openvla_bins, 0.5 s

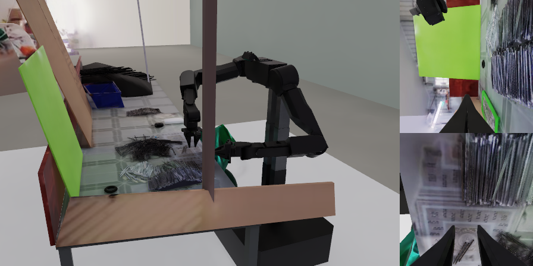R -40 65 1864, 0 95 33, -94 11 -32, 29. L 56 89 1672, -100 3 3, 4 93 35, 0. Camera 795, 0 -94 -34

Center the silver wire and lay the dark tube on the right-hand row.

129 128 128 128 129 129 76 128 128 128 128 128 128 0
